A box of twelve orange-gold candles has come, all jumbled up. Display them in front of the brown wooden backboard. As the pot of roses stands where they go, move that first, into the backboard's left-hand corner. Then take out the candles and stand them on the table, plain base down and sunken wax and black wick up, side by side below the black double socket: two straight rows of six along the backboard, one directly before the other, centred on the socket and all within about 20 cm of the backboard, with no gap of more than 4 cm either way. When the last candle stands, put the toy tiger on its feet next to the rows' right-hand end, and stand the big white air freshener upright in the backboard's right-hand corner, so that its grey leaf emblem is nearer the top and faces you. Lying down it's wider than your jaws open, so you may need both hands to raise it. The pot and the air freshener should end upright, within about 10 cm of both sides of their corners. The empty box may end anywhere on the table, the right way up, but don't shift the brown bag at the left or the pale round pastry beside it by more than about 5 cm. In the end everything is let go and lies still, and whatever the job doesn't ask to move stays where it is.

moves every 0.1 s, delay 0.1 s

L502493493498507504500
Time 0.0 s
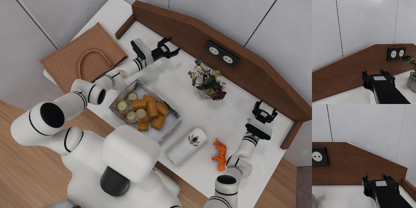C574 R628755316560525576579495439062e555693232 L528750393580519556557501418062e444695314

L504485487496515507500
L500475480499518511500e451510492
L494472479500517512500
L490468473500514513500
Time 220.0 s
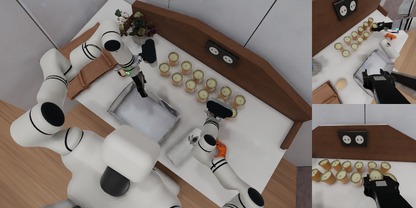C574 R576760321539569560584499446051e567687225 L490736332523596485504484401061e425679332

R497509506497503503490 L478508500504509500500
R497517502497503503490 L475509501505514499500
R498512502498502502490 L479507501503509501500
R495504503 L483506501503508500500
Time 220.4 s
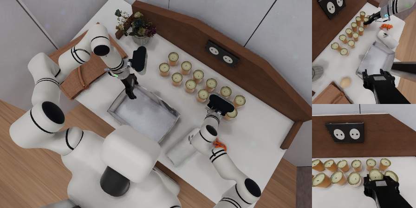C574 R577766322540575553580499441051e565686231 L479740332521597487487490401061e415680329

R496500503 L483505500505511499500
R498500502 L480506500504509500500
R499499502 L487504501503506500500
R498499502 L490503501502505500500
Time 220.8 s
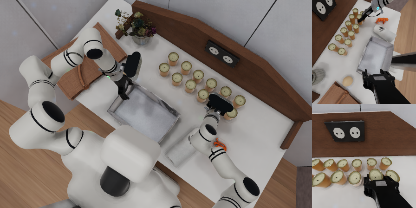C574 R576766322539575553581499441051e564686231 L474741332520597489474495404061e410680327

R498499502 L491503501502506500500
R499499502 L491503501502505500500
R498499502 L492502501502504500500
R498499502 L493502501502504500500
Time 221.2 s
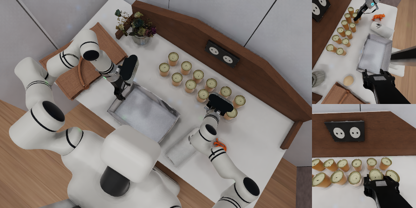C574 R576766322539575553581499441051e564686231 L470743332520598490466498406061e407679325

R499499502 L493502501502505500500
R499499502 L493502501502504500500
R498499502 L495501501
R498499502 L498501502
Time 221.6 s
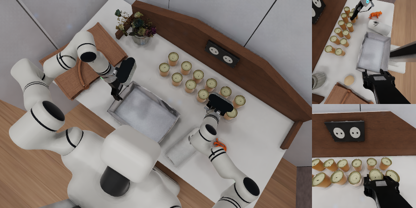C574 R576766322539575553581499441051e564686231 L468743332519598491461500408061e405679324

R499499502 L500500502
R499499502
R499500502
R499500502
R498499502
